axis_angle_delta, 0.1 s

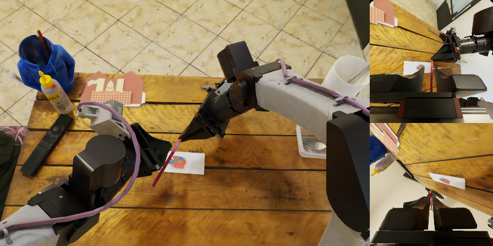R 309 -12 82, 1 65 -76, -49 -66 -56, 6. L 268 42 114, 80 -44 -41, -9 -76 64, 30. Camera 12 0 698, 47 -2 -88, -1 -100 1

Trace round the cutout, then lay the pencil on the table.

right position: 0.1 -0.1 0.0; rotation: -0.44 -0.27 -0.86 0.4; gripper: 0.0
left position: -0.2 -0.5 -0.2; rotation: -0.60 -0.55 -0.57 1.3; gripper: 2.4
